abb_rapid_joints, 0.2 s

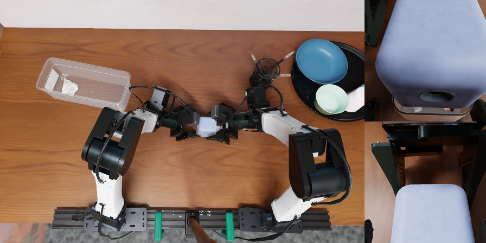R joints 10 105 51 -19 -55 -68, 306 -60 64, 4 84 -55, 100 -6 -3, 85. L joints -21 120 55 2 56 56, 317 -14 25, -3 -86 -51, -100 3 0, 71. Camera 32 43 895, 33 0 -94, 1 -100 1
T_ROB_R: MoveAbsJ [10.4,105.2,51.2,-19.2,-55.0,-67.7], vmax, fine, tool0;
T_ROB_R: g_MoveTo 85.1;
T_ROB_L: MoveAbsJ [-20.7,119.6,54.7,2.4,55.6,55.5], vmax, fine, tool0;
T_ROB_L: g_MoveTo 71.0;

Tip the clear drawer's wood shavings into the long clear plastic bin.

T_ROB_R: MoveAbsJ [10.7,105.3,51.2,-18.7,-53.9,-67.7], vmax, fine, tool0;
T_ROB_R: g_MoveTo 85.9;
T_ROB_L: MoveAbsJ [-21.1,119.6,54.4,2.1,55.5,54.9], vmax, fine, tool0;
T_ROB_L: g_MoveTo 71.7;
